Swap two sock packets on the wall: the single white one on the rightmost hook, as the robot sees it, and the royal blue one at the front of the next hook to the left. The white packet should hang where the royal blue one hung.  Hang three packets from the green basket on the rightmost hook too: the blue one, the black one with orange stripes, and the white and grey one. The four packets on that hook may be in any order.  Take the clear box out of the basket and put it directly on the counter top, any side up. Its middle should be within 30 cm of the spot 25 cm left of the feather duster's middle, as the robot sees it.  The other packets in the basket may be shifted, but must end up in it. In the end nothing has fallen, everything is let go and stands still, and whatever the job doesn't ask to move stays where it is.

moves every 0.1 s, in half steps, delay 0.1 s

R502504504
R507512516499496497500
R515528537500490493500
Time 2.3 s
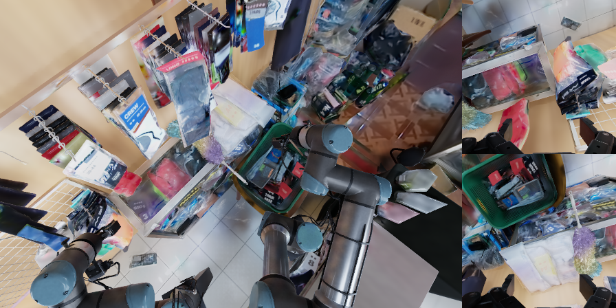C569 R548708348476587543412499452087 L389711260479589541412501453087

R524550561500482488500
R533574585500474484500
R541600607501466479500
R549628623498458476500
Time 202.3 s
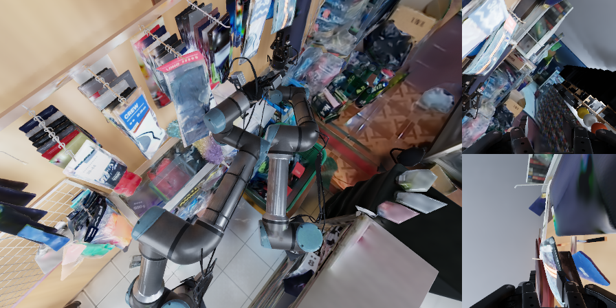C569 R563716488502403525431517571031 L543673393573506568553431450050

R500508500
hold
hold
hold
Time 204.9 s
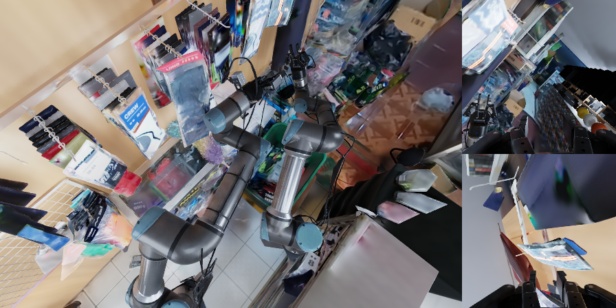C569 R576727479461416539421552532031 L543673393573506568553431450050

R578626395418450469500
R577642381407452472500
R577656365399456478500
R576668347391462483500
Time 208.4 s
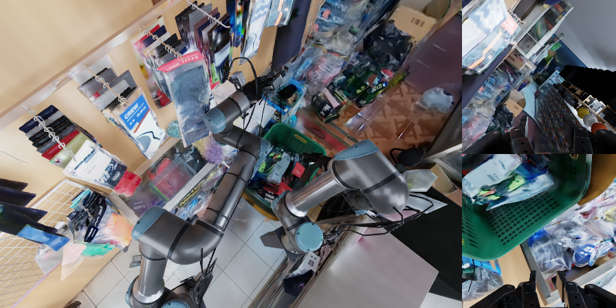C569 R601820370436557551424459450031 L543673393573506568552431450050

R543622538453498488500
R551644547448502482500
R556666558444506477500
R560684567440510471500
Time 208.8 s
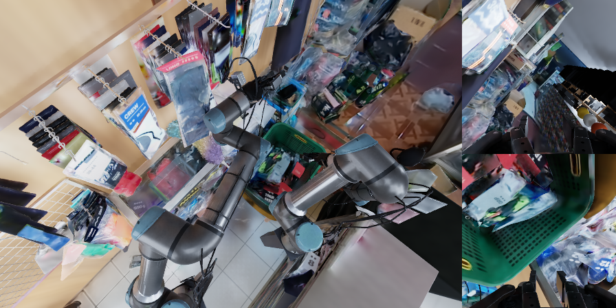C569 R606834374438569539422454458031 L543673393573506568552431450050

R563698578439516465500
R561712588441522459500
R560720597445530452500
R555726606449536448500
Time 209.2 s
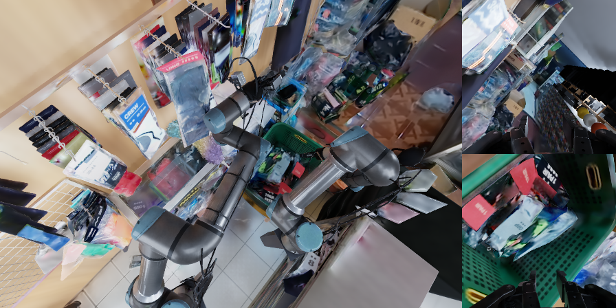C569 R613857382450584522414456474031 L543673393573506568552431450050

R548726611457542444500
R537724613466546440500
R526720612476550439500
R514710609485552437500
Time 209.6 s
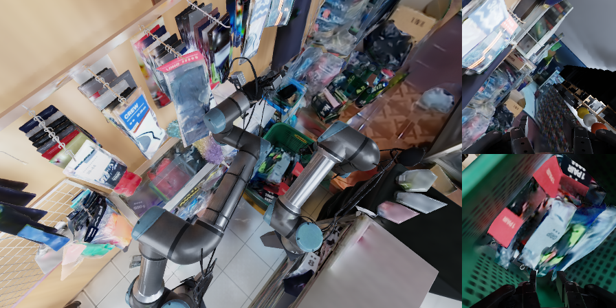C569 R620884395474596510403474496031 L543673393573506568552431450050

R502698604494554440500
R491684595503556441500
R480668586510554445500
R472652574517552449500
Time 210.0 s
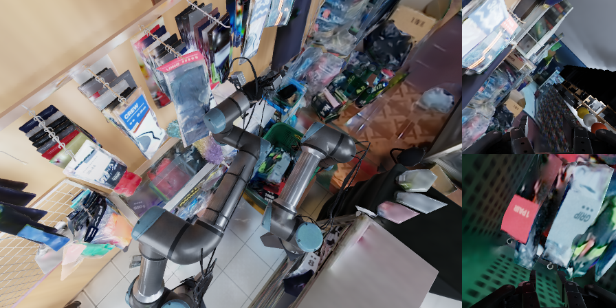C569 R622905406498600508401497516031 L543673393573506568552431450050

R465634561521550454500
R462616547524546461500
R462598535523540465500
R464580525522534471500
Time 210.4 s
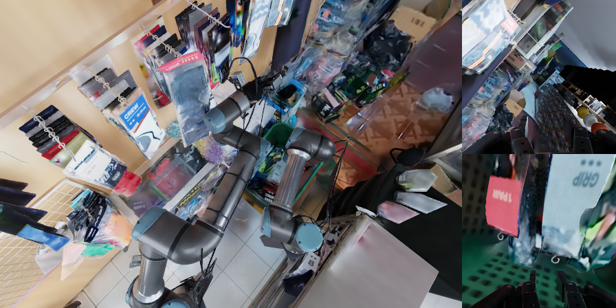C569 R618924416524596513410517540031 L543673393573506568552431450050

R468564518520526479500
R475546511515518483500
R482530506511512490500
R489518503506506494500
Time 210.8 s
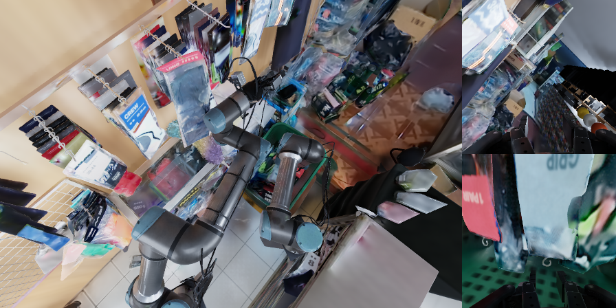C569 R615932419535592517417522552031 L543673393573506568552431450050

R493510500
R494508499
R496506500
R496504500
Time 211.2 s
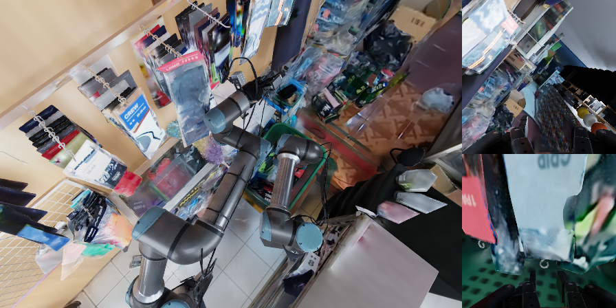C569 R614933419537591518419522554031 L543673393573506568552431450050

hold
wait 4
R511520505
R530560511
R538580514
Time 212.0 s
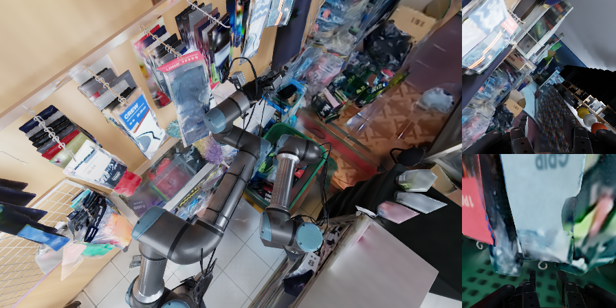C569 R613934419537591518419522554031 L543673393573506568552431450050

R536572510
R526552507
R515530502
R509516501
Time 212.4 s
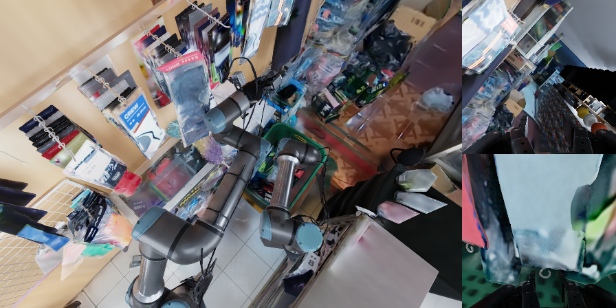C569 R618943421537591518419522554031 L543673393573506568552431450050

R504508500
R503504499
hold
hold
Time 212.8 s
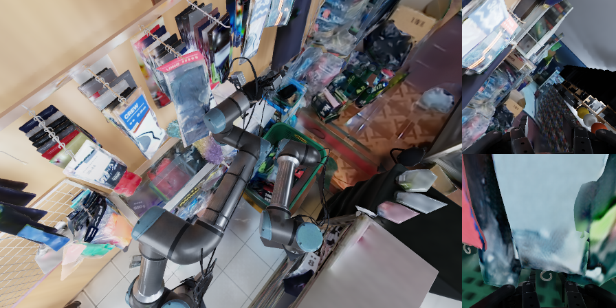C569 R618944421537591518419522554031 L543673393573506568552431450050

hold
hold
R500498500500500500468
R500498500500500500468
R500498500500500500468
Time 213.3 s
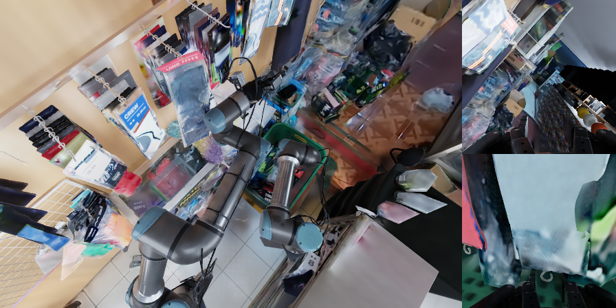C569 R618944421537591518419522554031 L543673393573506568552431450050

hold
R499498502500500500481
R501498503500500500481
R501498503500500500481
R501498503
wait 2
R501490503502502501490
R501462505503502502490
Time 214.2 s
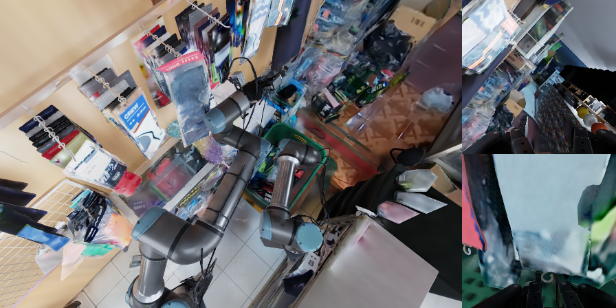C569 R618944421537591518419522554018 L543673393573506568552431450050

R503422507507506504490
R505374503510508506490
R507328497512510507490
R504290486516512508490
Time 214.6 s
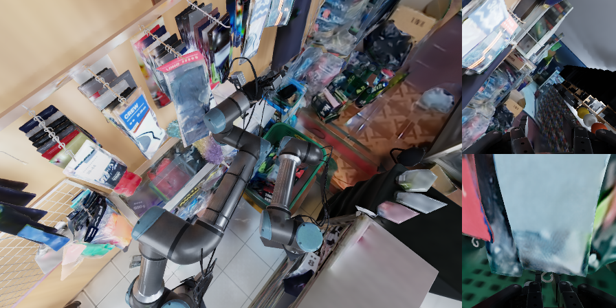C569 R619936422536591519419520556018 L543673393573506568552431450050

R499264471516514508490
R492254455518514509490
R487258441517514510490
R483278431515512509490
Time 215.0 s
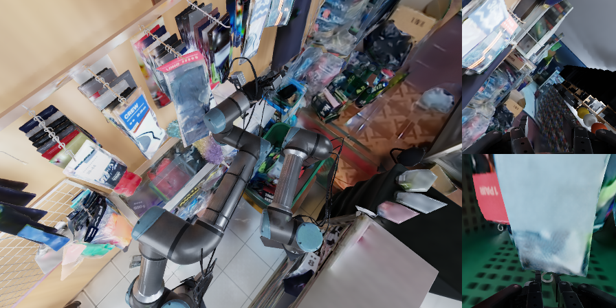C569 R619909419534591524422513561018 L543673393573506568552431450050

R480310432514512508490
R483358443510508506490
R487408459507506504490
R492448474
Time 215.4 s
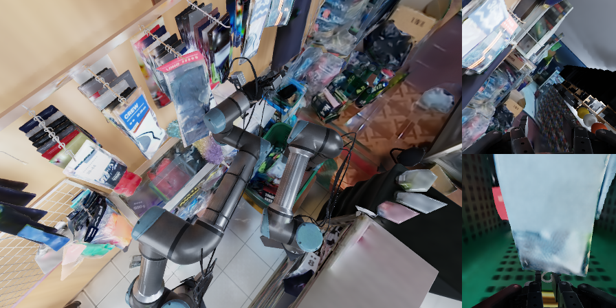C569 R617887413532591527424507565018 L543673393573506568552431450050

R497474486
R498488492
R500494496
hold
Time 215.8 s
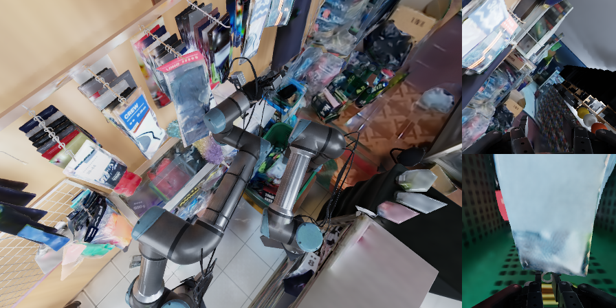C569 R616880410532591528425506566018 L543673393573506568552431450050

hold
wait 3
R497492512502498501490
R492460549505490503490
R478410601510478506490
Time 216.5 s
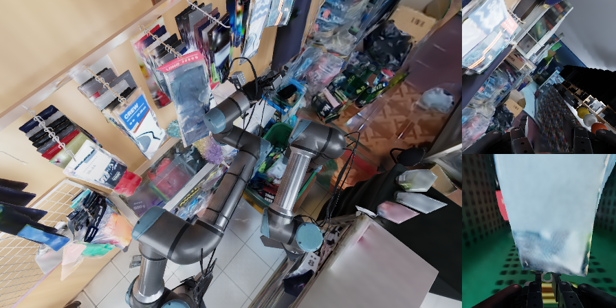C569 R616880410532591528425505566018 L543673393573506568552431450050

R461338661520462510490
R462354643518466509490
R445288679524454510490
R456332635519466507490
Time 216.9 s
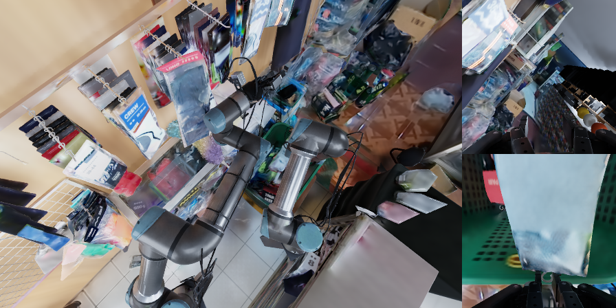C569 R613866425525589537418499557018 L543673393573506568552431450050

R432254669525452508490
R446302628520462505490
R415206656531446507490
R430264619525458506490
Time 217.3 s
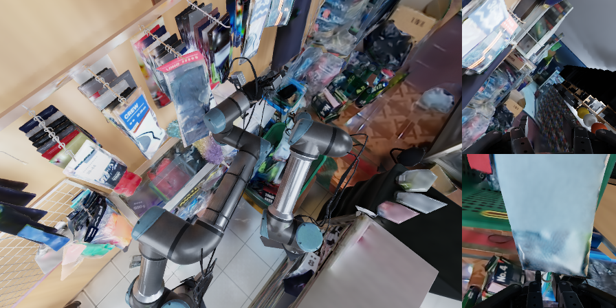C569 R608844441516587548411492544018 L543673393573506568552431450050

R444318585519468504490
R413230597527454502490
R430284572522464502490
R385156585535444500490
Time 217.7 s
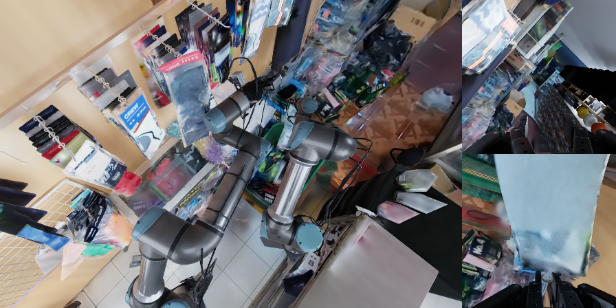C569 R599813457503581559404486525018 L543673393573506568552431450050

R405220560528456500490
R426284542522466499490
R390192527532452498490
R411256516524462498490
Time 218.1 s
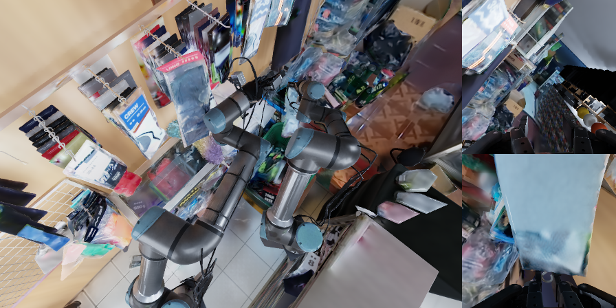C569 R588780465491573568401484505018 L543673393573506568552431450050

R427302509522470499490
R387202485532456498490
R410262483525464497490
R426306483520470498490
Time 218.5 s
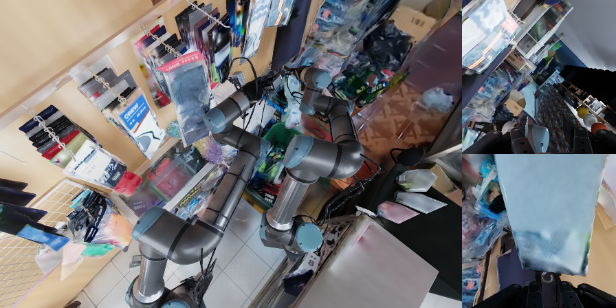C569 R579755467482567572402485490018 L543673393573506568552431450050

R387214450531458495490
R409272454525466497490
R423316461521472496490
R390236419531460495490
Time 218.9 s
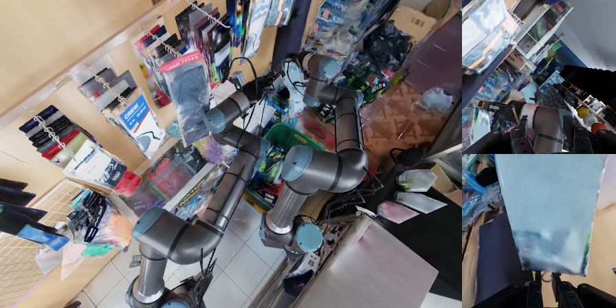C569 R568725464471559576404488473018 L543673393573506568552431450050

R410292432524470496490
R372204383536456494490
R399266401529466494490
R424326421522474495490
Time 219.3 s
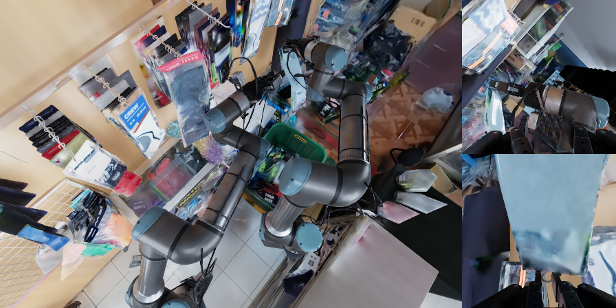C569 R555693454460550577410494457018 L543673393573506568552431450050

R404292388527468493490
R391266359532464494490
R407300376527468493490
R407306369527470493490
